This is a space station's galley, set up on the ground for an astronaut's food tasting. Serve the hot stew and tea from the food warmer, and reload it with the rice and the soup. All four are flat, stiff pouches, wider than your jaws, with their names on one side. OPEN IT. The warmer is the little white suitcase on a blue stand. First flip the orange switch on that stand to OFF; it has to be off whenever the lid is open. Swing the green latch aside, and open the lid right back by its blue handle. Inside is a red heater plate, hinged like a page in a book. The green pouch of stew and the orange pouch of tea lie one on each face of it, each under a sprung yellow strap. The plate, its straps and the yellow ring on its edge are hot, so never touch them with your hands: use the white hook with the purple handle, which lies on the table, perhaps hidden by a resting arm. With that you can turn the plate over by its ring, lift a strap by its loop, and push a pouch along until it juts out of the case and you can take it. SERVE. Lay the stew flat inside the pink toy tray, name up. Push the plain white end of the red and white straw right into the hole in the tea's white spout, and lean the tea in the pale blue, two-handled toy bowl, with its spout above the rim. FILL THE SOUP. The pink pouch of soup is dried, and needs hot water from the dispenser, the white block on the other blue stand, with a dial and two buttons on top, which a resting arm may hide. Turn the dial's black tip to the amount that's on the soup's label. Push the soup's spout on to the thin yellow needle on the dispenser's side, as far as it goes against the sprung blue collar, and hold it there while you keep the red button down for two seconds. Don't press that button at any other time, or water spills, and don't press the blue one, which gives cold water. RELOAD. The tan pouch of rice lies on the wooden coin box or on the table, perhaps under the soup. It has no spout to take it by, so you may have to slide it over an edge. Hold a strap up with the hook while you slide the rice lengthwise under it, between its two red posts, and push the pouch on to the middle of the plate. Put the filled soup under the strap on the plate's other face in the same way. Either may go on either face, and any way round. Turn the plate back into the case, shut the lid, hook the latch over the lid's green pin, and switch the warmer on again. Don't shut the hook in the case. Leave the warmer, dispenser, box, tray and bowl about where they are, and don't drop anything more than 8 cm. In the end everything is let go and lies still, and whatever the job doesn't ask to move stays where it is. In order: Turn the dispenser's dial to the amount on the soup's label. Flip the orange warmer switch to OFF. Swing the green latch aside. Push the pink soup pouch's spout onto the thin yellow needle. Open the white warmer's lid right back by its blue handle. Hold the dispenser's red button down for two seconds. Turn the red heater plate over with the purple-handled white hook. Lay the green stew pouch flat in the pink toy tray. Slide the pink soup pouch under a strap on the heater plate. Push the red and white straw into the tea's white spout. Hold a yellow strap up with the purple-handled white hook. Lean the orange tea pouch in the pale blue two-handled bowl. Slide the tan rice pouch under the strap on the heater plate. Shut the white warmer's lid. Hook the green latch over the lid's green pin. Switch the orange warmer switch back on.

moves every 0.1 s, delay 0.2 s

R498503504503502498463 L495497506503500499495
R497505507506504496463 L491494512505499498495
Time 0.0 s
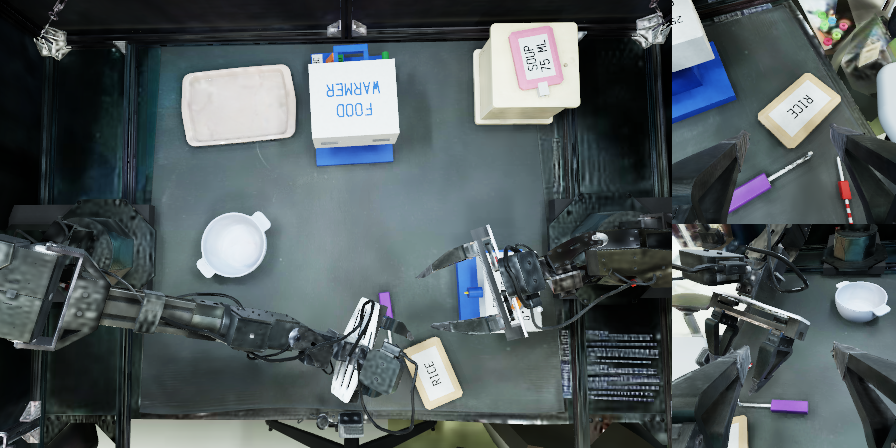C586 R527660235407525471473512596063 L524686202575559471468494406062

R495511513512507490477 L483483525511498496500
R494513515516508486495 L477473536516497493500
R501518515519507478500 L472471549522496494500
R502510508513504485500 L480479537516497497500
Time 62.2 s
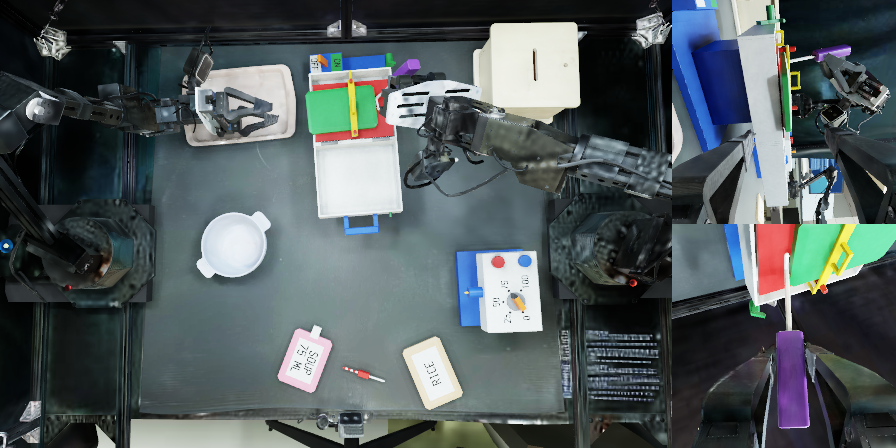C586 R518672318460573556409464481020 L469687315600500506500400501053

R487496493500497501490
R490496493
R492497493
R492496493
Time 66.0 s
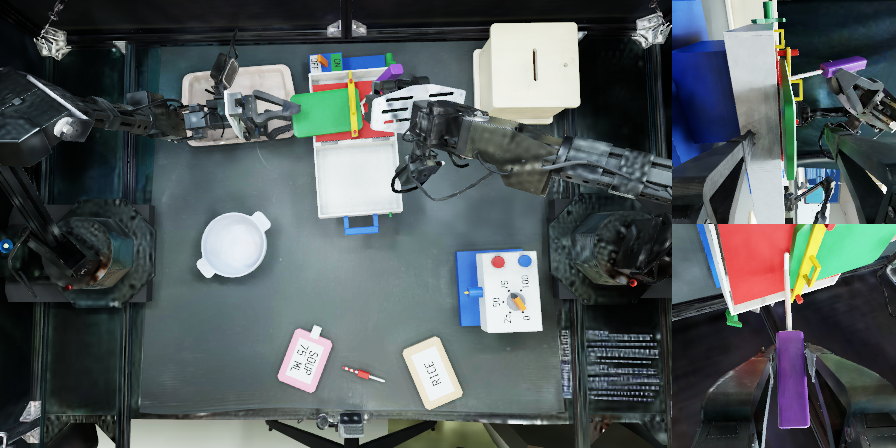C586 R512671316457573554410463478020 L481687314600498508498400504047

L500499500500500499480
L500500500500500500492
L500500500500500500492
L500500500500500500492
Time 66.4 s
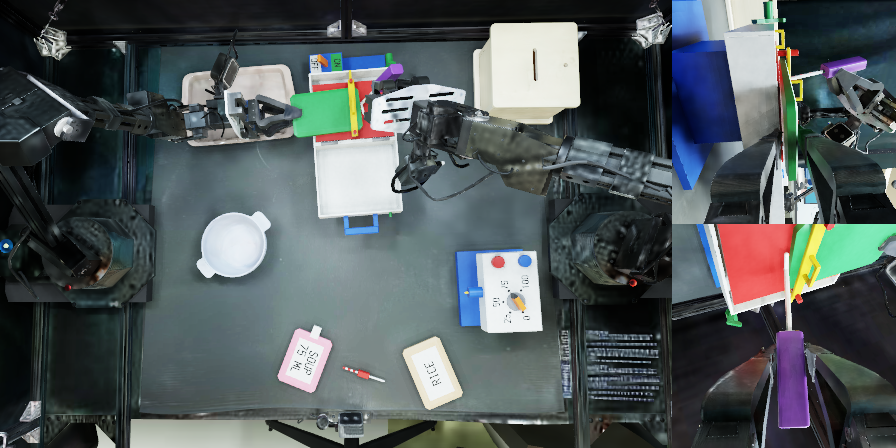C586 R512671316457572554410463478020 L481687314600498508498400504009

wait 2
L497499500
L495499500
L488498499
L482498498
L475491499
L471484500
L471474502508500501492
L472468502516500502492
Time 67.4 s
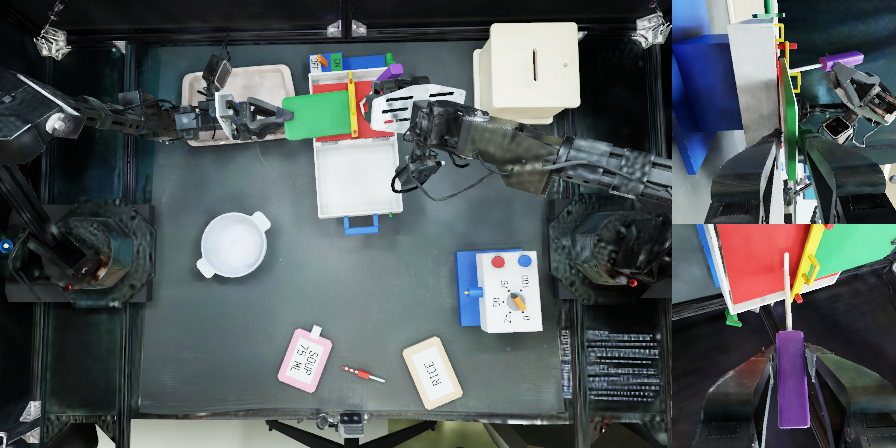C586 R512671316457572554410463478020 L476686313600498507498400504009

R502497500 L474471504528502505492
R504495500 L476476505537502507492
R506484503501500500490 L478483507545504508492
R507476504502500501490 L479488508549505509492
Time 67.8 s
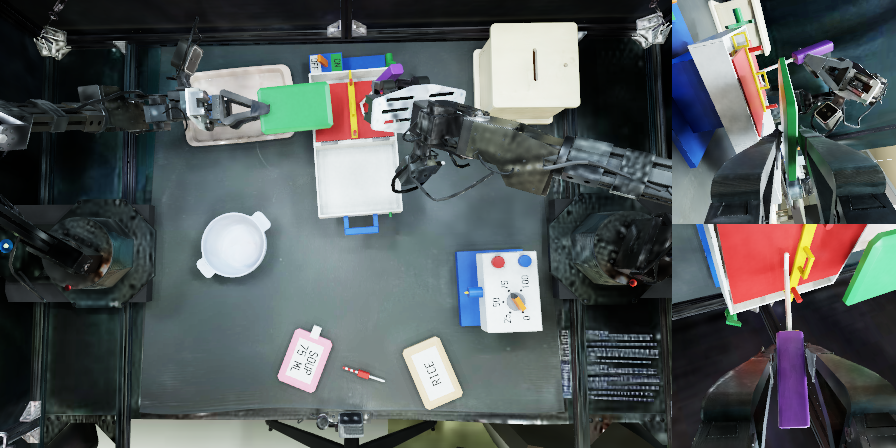C586 R512671316457572554410463478020 L468676312600501505502402480009

R500465514508496503490 L480492510551505509492
R493459524514493505490 L480493512551506509492
R480455535523486507490 L481496512551507509492
R470456541530480509490 L481497513551507509492
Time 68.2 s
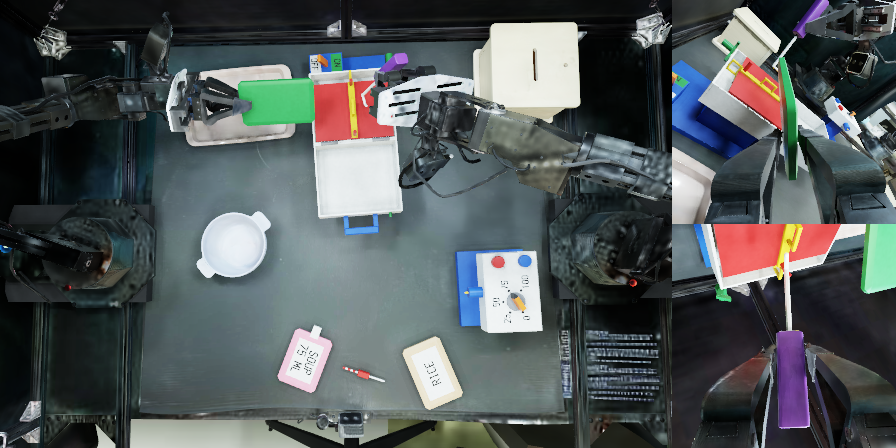C586 R512662318453568556412462472020 L462672311599511501508432427009

R464464532532472507490 L481500513550508509492
R462475520532467504490 L481501513550509509492
R467490503527466500490 L481504514549511509492
R480502496516475498490 L487502511531506505492
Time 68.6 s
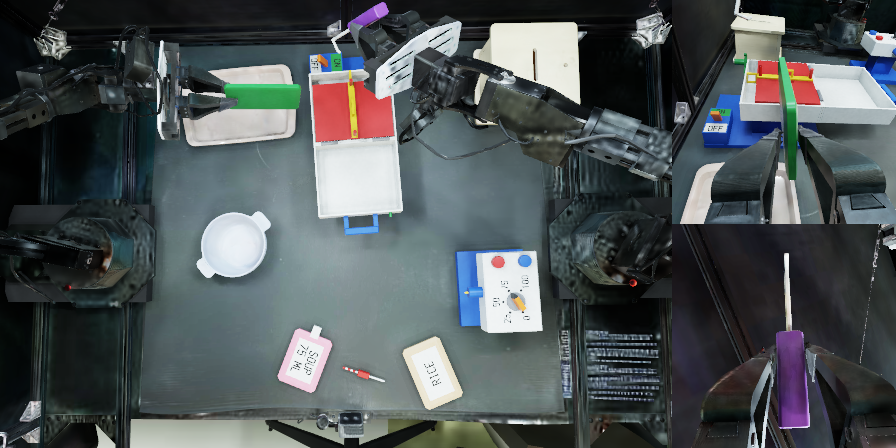C586 R502646328430541559429469437020 L456674310597523500502491400009

R482512488515471494490 L486503511531506506492
R490527476514463489490 L484507511539509508492
R500541469513458485490 L482509513546512509492
R511549469508462483490 L481512514546514510492
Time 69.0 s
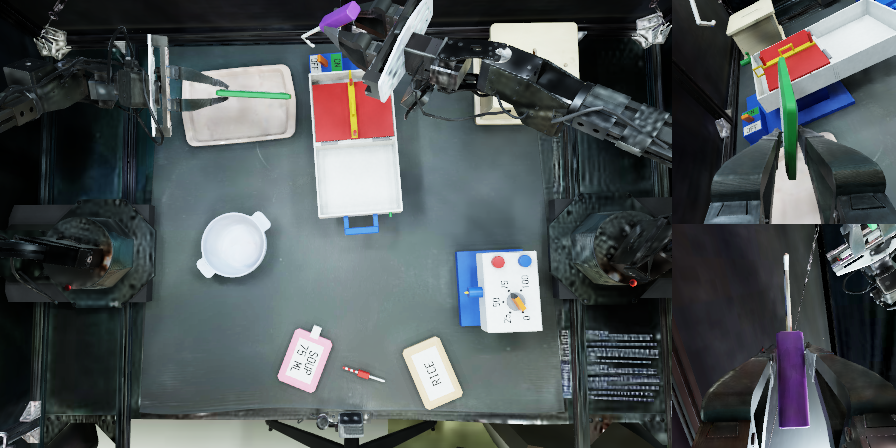C586 R494645325412530536459489409020 L451679312595532501488538408009

R517549470505465483490 L481514514546514511492
R516539477502474486490 L481519513544514511492
R515530485501482490490 L481523512541514511492
R509518494500492494490 L484527509530511509492
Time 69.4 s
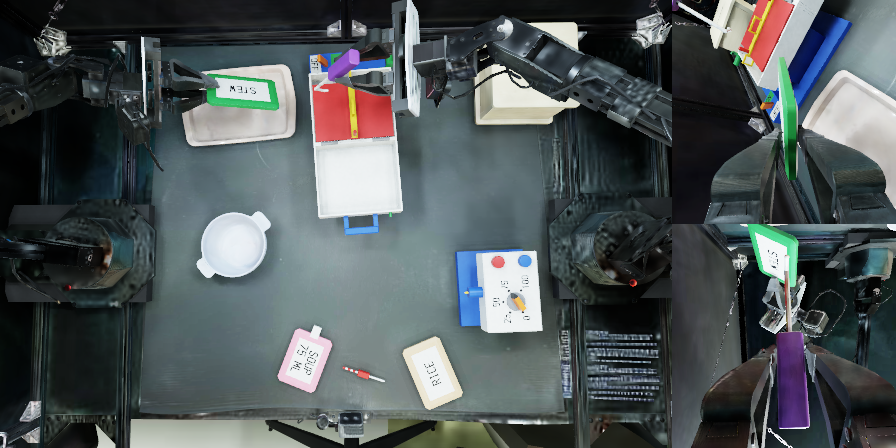C586 R498659313410544498504503400020 L445687315590543505465580452009

R504510499500497497490 L486530506521508507492
R501507502 L491525503510503504492
R500505503 L493520502503499502492
R500505504 L495513501
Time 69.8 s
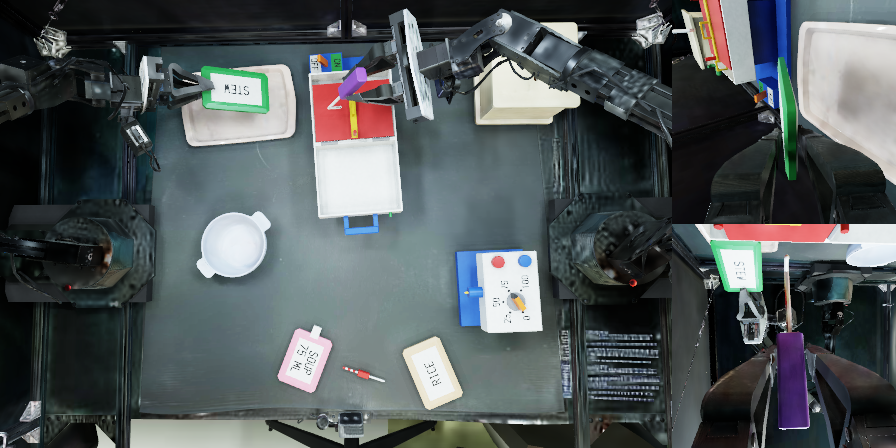C586 R501664310414550488516503401020 L440696320586550510451587494009

R500505503 L496508500497497500492
R500504503 L496504500497497500492
R500502502 L496503501497497500492
R500501502 L496503501498497500492
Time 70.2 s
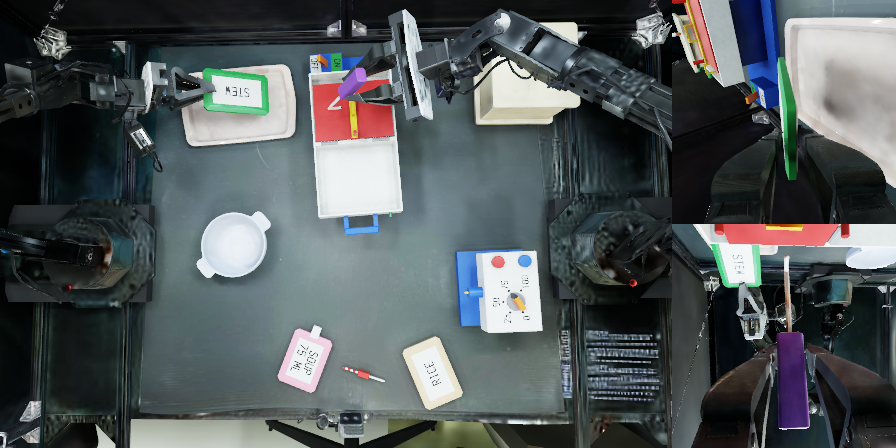C586 R501665310415551488516503401020 L439699321586551510449586497009

L496504500497497500492
L497503500
L498502500
hold
